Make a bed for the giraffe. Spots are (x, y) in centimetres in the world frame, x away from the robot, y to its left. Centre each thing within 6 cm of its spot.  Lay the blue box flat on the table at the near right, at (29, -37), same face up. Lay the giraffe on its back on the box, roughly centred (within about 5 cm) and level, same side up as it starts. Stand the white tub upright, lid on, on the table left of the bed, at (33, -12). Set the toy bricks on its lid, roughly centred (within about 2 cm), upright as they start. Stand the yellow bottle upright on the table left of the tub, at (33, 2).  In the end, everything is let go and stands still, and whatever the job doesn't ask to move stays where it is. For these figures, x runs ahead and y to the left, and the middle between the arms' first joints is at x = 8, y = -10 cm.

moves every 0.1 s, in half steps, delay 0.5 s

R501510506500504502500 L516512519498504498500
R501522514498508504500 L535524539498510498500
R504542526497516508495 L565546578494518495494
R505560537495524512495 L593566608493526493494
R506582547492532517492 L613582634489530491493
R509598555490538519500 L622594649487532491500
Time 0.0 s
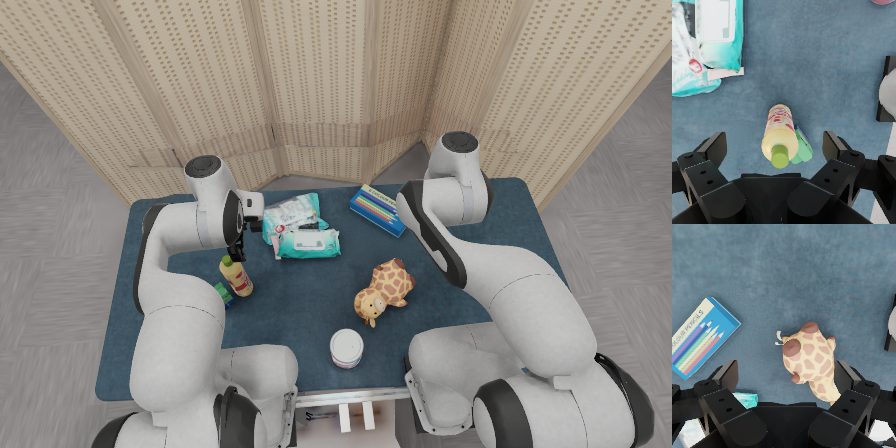C560 R557728381500600501514501401085e572644263 L434732369501600500510500400085e447644253

R511608559488540521493 L623598655487534489493
R511612563488542521500 L623600659487534489500
R510612565488544521492 L621598659487534489494
R510610567488544521500 L621598661487534489500
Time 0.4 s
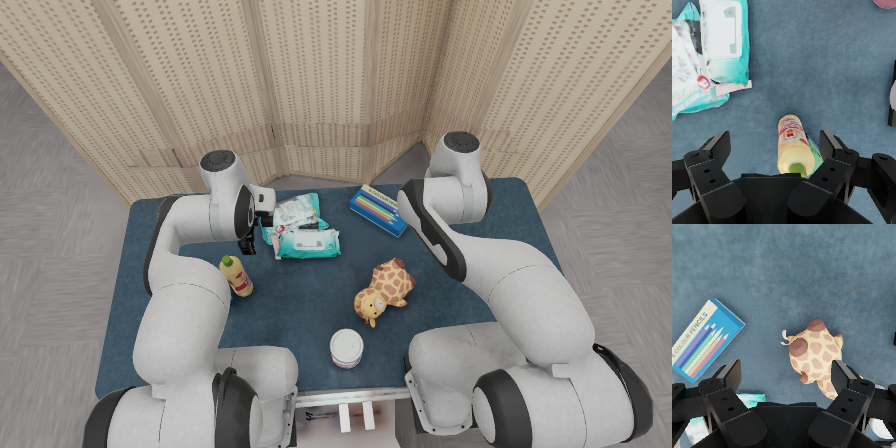C560 R557734386494600501504502400077e571642270 L446738380502600499499499400077e445641268

R510608571488544519492 L623596661487534487494
R512606573488542519500 L625596661487534487500
R512606575486542519492 L626598662487534487493
R511608577488542521500 L627598658487534487500
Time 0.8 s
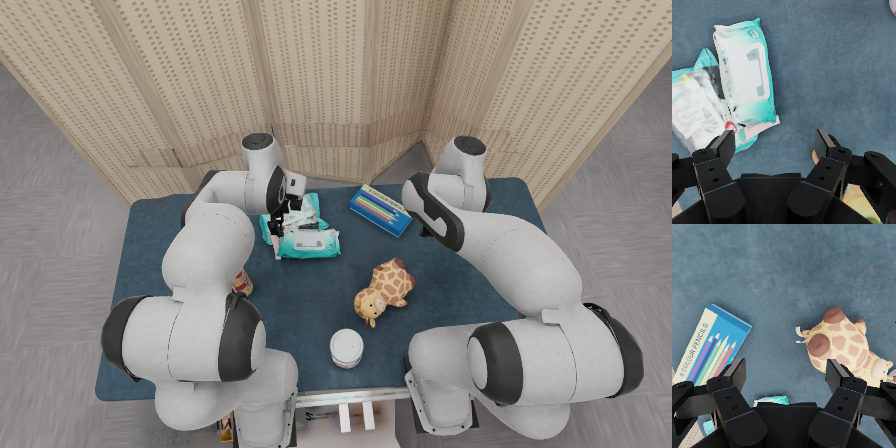C560 R557747393485599500487498401071e571639283 L461749398504600493484494401070e446639292

R509606577488540519493 L625598655485534489494
R510606575490538519500 L621596655485534491500
R510598569490532517494 L615594653487534491494
R509588563493528515500 L608590648489532493500
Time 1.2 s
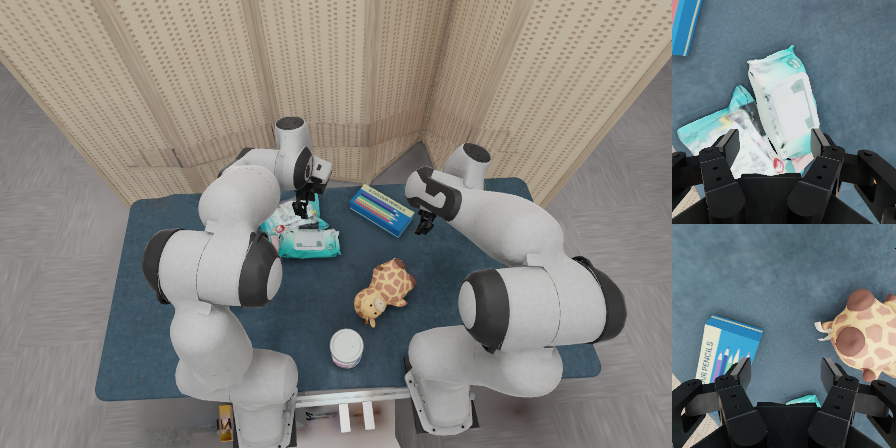C560 R559761401474597500467491406061e570637301 L478761418507599488468491406062e450647320

R510562545495516510500 L575570613492524495500
R509548537497512506500 L558556597494520497500
R507538531497510506500 L547540584496518498500
R506526523499508506500 L531524561496514498500
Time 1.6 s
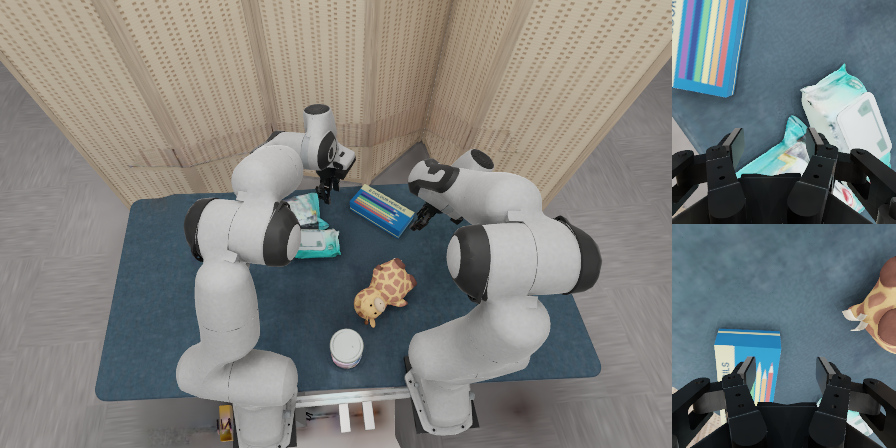C560 R559776411464593502448481417052e569641320 L498775440511597480451488413054e456667345

R507520517 L518518542498510500500
R507514511 L508514525500506500500
R505510508 L501510514
R503510506 L499506508
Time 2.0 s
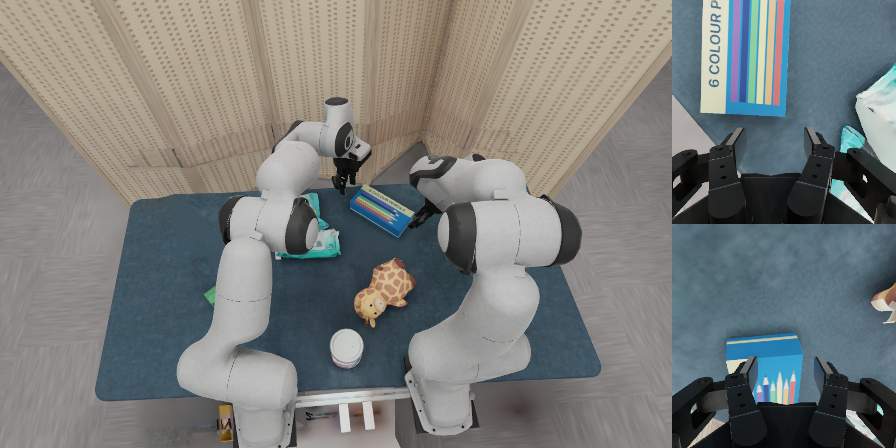C560 R560782416461592502443478421051e568644330 L508783452511597476444486419052e461686357

R504510504 L498504504
R502510504 L500504502
R502508502 L500506500
R498504502 L500506500
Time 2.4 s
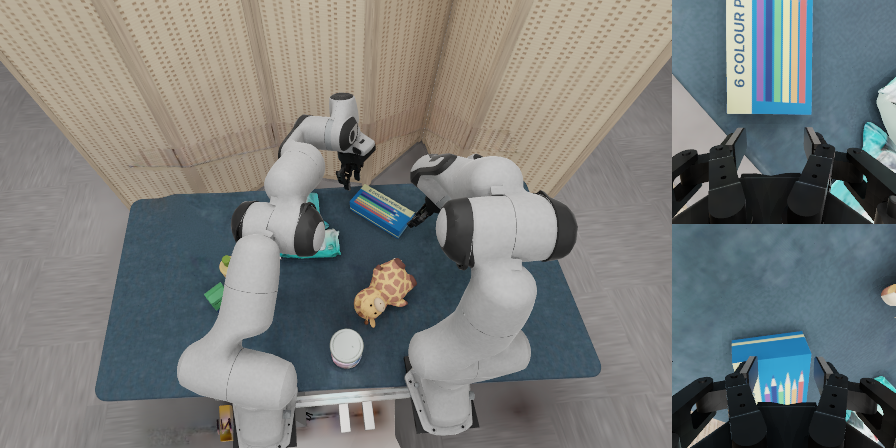C560 R560783417460592503442477422051e568645332 L510784455511596476443487419052e463694360

hold
R496498500
hold
L500496498
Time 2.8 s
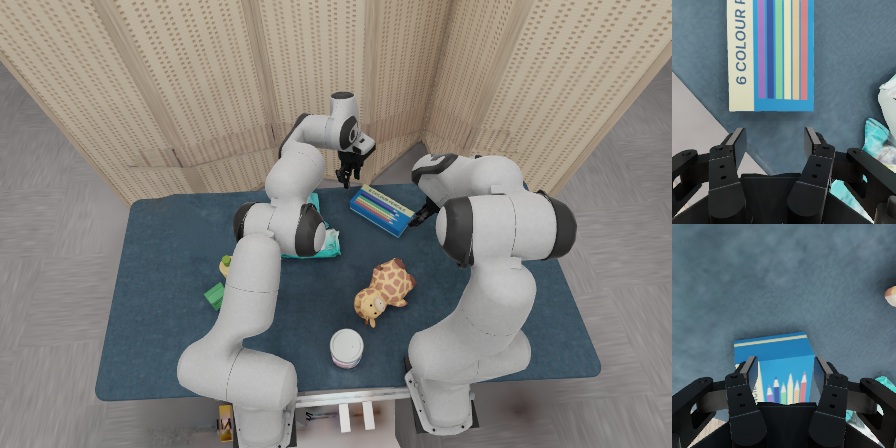C560 R561784418460591503442477422051e568645333 L509784456510597476441486420052e464696361

hold
hold
hold
hold
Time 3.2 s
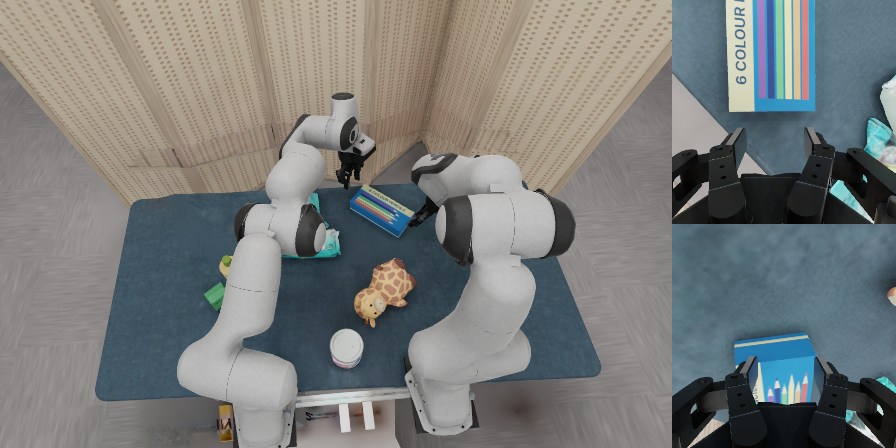C560 R561785418459591503442477422051e568645334 L509785456510596476441486421052e464697361

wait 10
L498502498
R498524498 L496528496
R498550496 L494552495
R498574496500498498500 L496574496
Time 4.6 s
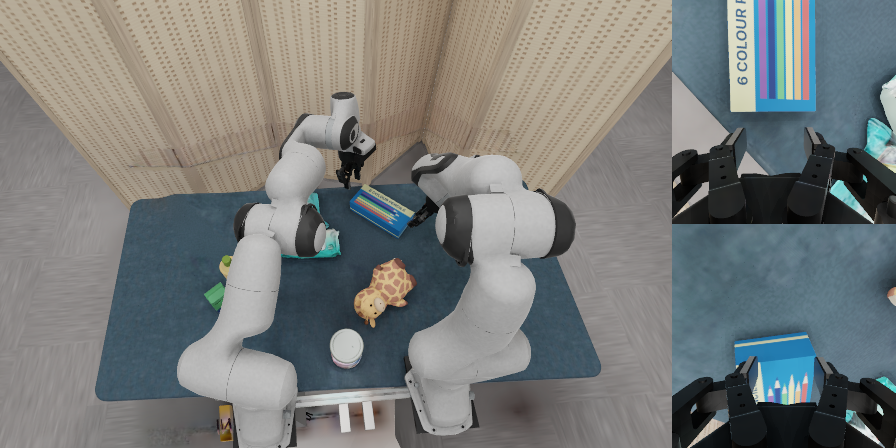C560 R561784418459591503442477422051e568646334 L510785456510597476441486421052e464697361

R504594498 L498586504502498500500
R504596504 L503586508
R501590510 L509580511506498499500
R492566523 L520560506506498499500
R483546537 L530540501506498499500
R476530544 L541524495506500499500
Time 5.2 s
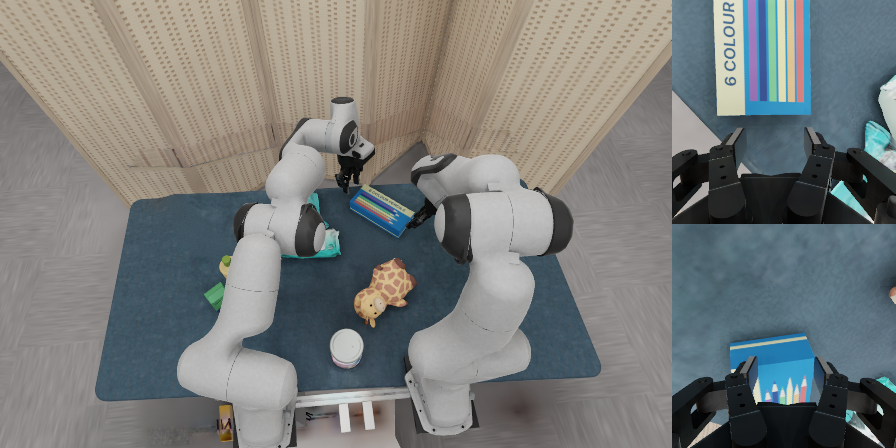C560 R559789417458591503442476422051e568647337 L509791453509596473441484421052e463698361

R472522546 L547514492508498499500
R479520538 L541510495506498499500
R479518534 L537508493
R479518532 L535508493
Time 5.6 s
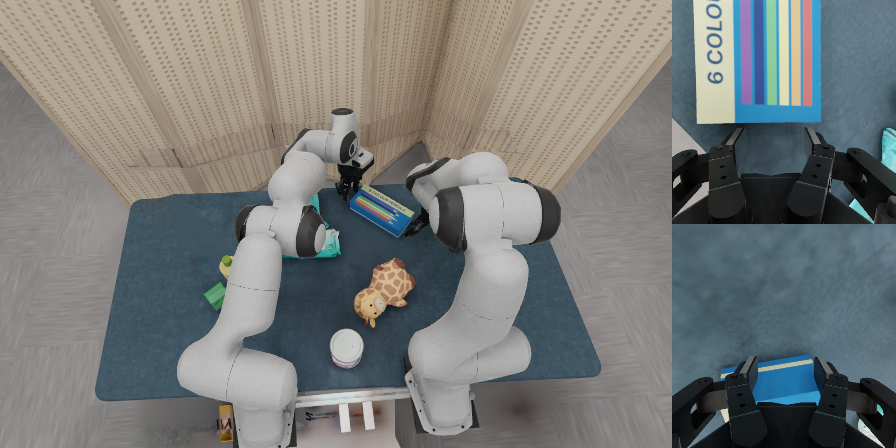C560 R557798417459591502443476422051e567651343 L510800451510596472441483421052e464700362

R479518532 L535508493
R479518532 L535508493
R479518532 L535508493
R479518532 L535508493
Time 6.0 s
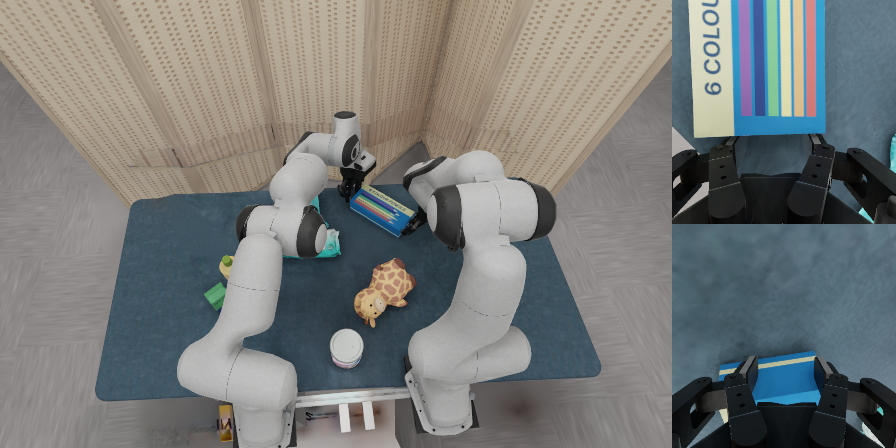C560 R557799418459591502443476421051e567652344 L511800452509596474441485421052e464700362

R479518532 L535508493
R483490529 L539482489
R488464525 L545454486
R519434512502488498500 L566426456502486498500
R551408496502476498500 L587406425502476498500
R582398475500464500500 L610404387500464498500
R600398460500458502500 L625410360498456498500
R607406449500454504500 L630422343498452496500
R603414447500452504500 L631430337499450494500
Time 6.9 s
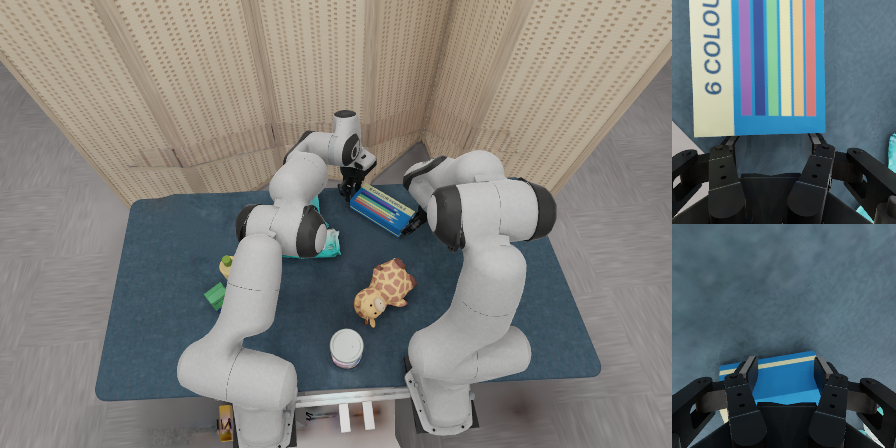C560 R558797419460592502443477421051e568651342 L511797452510596475442485420052e464695360

R593422444500450504500 L625436332499448494500
R585426445500448502500 L621438334501448494500
R571432440500446502500 L614440325501446494500
R560438433500444502500 L610442321503444492500
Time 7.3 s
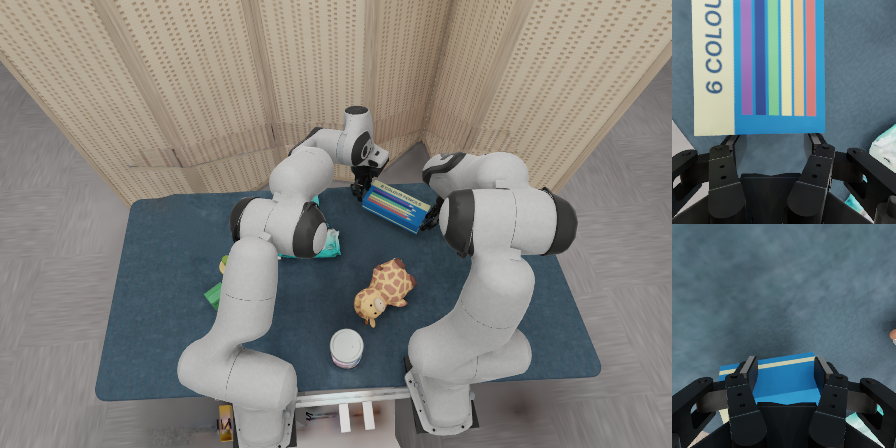C560 R578783413461592495459478411051e573646334 L526782437512597479459485410052e466678351

R541448419498442504500 L599448310503442490500
R526454408498442504500 L589452303505442490500
R503466396495444506500 L574460300505442490500
R486476384495446506500 L562464299507442491500
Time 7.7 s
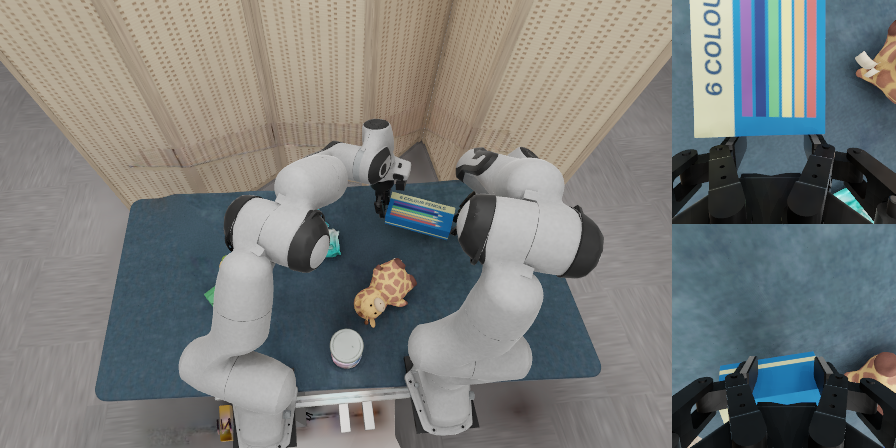C560 R594774404463592487478478405051e577643327 L539775417515597481478484404052e468663339

R469486373497448506500 L549468304507444491500
R457490366498450504500 L543470307509446489500
R452502363498450504500 L542478313509444489500
R450510363498448504500 L542484317509442487500
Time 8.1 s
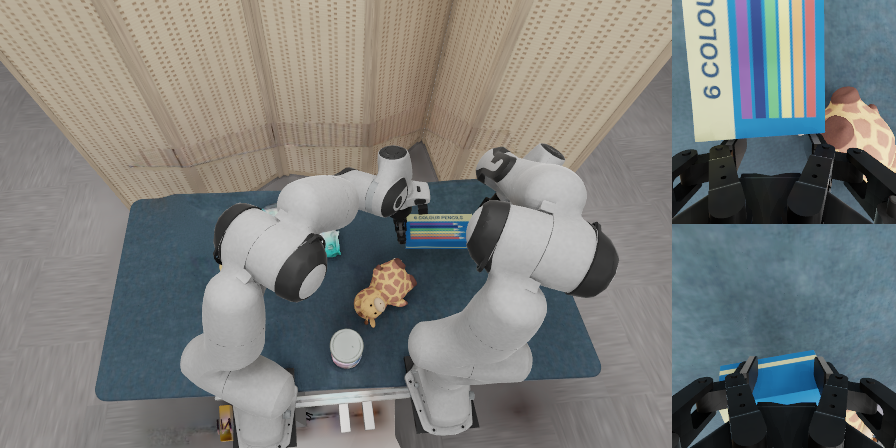C560 R606768391469592477506478403051e578640318 L549770385518597485506483402052e467650320

R454536382500456504500 L543506353509450487500
R461558398500466502500 L542526387507460487500
R470584427502478502500 L541548441507472487500
R480602448502488500500 L542566480505480486500
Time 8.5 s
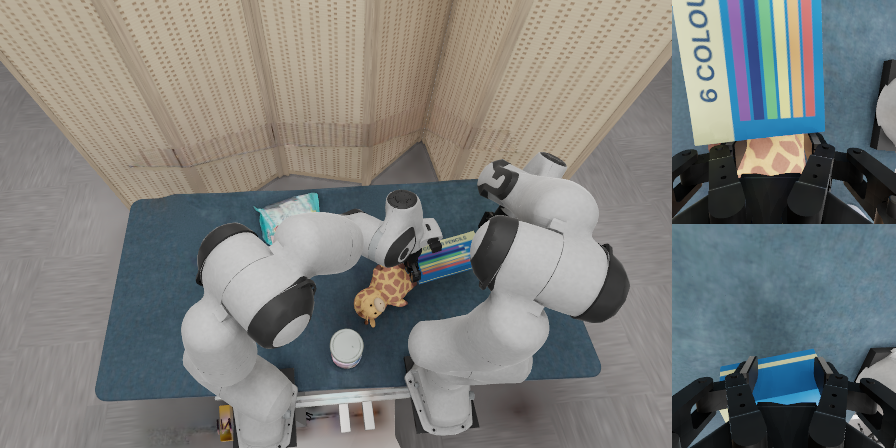C560 R605767374475592469531477408051e576638308 L551771353519598490530485406052e464643303

R489612467500492500500 L548580506503486486500
R496620478 L553594519501490486500
R497618488 L556594523501492488500
R497614492 L558592525501492488500
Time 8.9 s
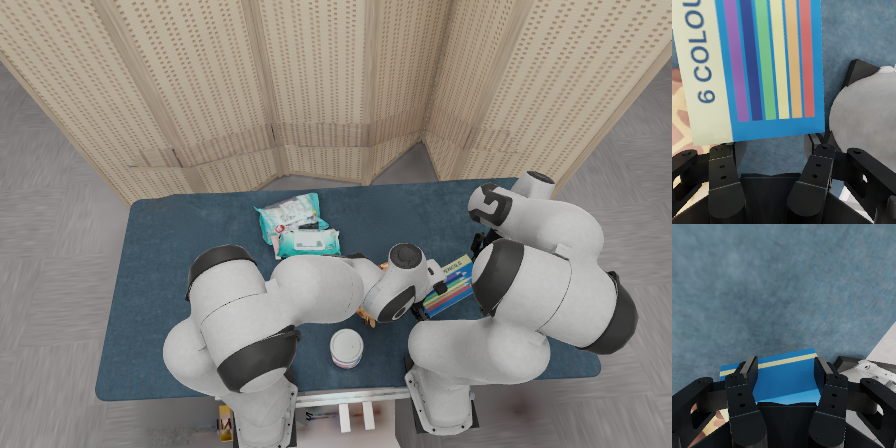C560 R600772362479591465544477413051e575637302 L550776333520598496543488411052e463641295

R497594494 L558572527503494488500
R496574498 L558554529503492490500
R496558502 L558538531503492490500
R495548506 L559530533503492490500
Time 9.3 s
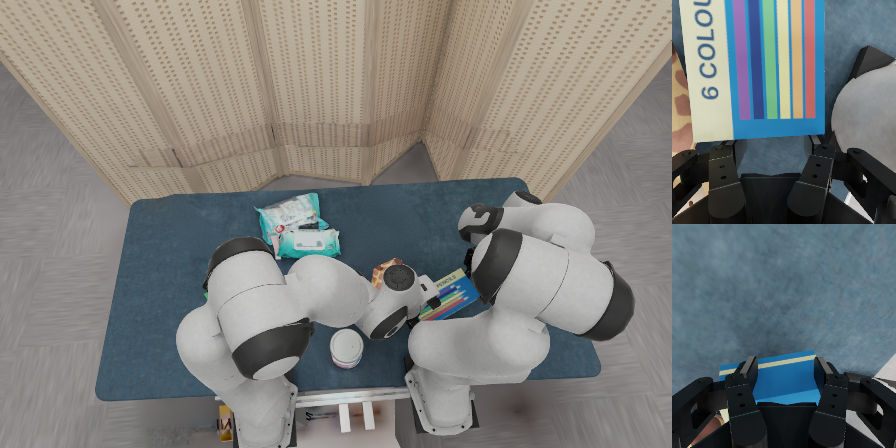C560 R599786358480592467546479414051e577638309 L549789331521598497545488412052e469644301

R495536506 L557518533505492488500
R495528506 L557510535505494488500
R494520503 L555504533505494490500
R494518503 L555502533505494490500
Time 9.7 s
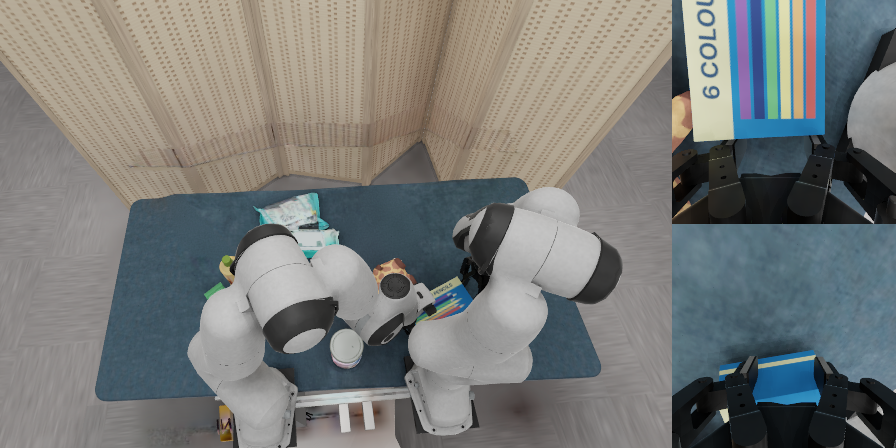C560 R600797357480592466545478414051e579641321 L549799330521598496545487412052e476649309

R494516503 L555502533505494490500
R494516503 L555502533505494490500
R496516504 L555502533505494490500
R496514502 L555502533505494490500
